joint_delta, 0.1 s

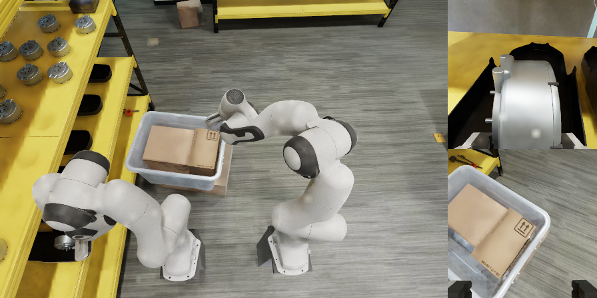R joints -14 14 40 -129 -22 158 62, 537 22 241, 31 14 -94, 43 -90 0, 76. L joints 65 21 16 -146 156 143 -132, 31 714 69, -18 77 -61, 98 20 -3, 44. Camera -196 50 1261, 49 -2 -87, -5 -100 -1

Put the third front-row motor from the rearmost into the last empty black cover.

R500500500500500500500502 L515522496518507497472456
